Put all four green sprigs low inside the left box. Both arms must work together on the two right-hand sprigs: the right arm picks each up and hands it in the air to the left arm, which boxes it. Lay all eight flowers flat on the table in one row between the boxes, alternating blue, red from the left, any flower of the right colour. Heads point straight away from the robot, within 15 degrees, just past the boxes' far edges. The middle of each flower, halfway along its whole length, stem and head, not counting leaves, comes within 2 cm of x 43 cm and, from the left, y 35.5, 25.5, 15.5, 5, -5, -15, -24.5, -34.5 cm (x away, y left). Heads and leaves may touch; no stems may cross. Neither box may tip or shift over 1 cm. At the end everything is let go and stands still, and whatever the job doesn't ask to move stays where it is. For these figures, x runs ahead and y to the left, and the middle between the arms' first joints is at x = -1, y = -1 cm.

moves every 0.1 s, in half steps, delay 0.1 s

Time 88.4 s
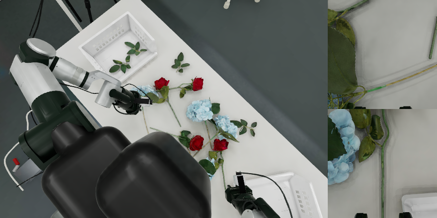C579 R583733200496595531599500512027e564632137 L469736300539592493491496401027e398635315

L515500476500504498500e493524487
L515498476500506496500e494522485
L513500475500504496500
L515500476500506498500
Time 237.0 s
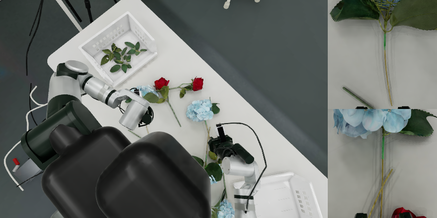C579 R566737259487587548596500526027e564663169 L471728288497599512599502515024e417661310

L503500492
L503500492498500498500
L503500490
L503500490e509492511
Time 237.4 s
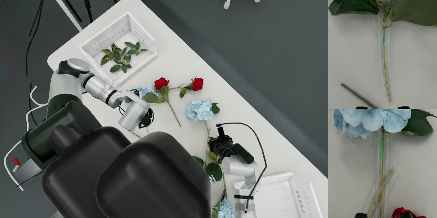C579 R566737259487587548596500526027e564663169 L472727286498599512599501515024e419660312

L501500490498498500500e511490513
L503498494
L501500494
L501500492498500500500
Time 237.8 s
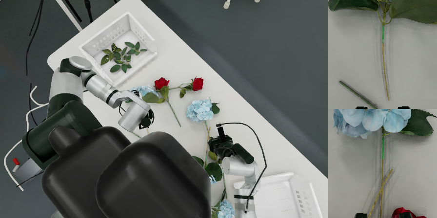C579 R566737259487587548596500526027e564663169 L472727285498599511599500516024e420659313

L503500490496500498500
L503500488e509492509
L501500492e511490511
hold
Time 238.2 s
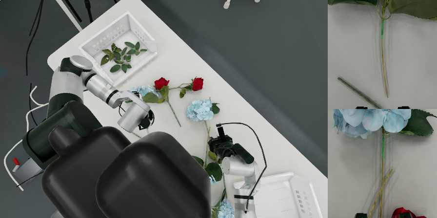C579 R566737259487587548596500526027e564663169 L472728284499599510599499516024e421659314

hold
hold
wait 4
R498484496498506498500
R495466491494510497500
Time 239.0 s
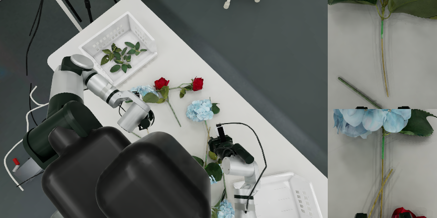C579 R566736259487587548597500525027e564662169 L472727284499600510599499516024e421658314

R492442485491516493500
R492428483489524491500
R486422480487524490500
R485424476487524490500
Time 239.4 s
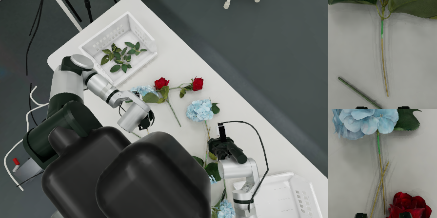C579 R564725255498591541599497511027e566660167 L472727284499600510599499516024e421658314

R486450480491518491494
R488476480495512493494
R484488478495512495500
R483492476492510497500
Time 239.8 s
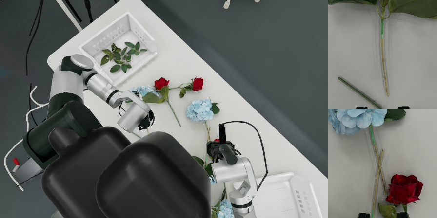C579 R562716251509593535600491498022e566660167 L472727284499600510599499516024e421658314

R482494480494508497500
R488502484496508498500e486514498
R488512484496506500500
R489514487496508500500
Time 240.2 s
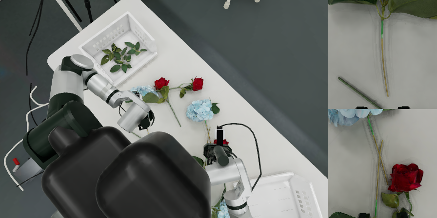C579 R559716247513594531599489492022e565661167 L472727284499600510599499516024e421658314

R491512487496506498500
R489512489496504500500
R491510489496504500500
R493510489498504500500
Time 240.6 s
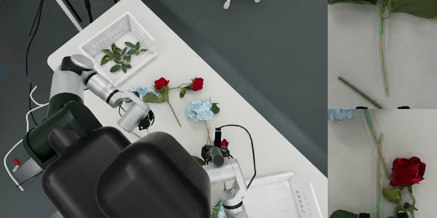C579 R558718245516595527598487488022e563663167 L472727284499600510599499516024e421658314

R493510489498504500500
R493508491
R493506493498504500500
R495506493
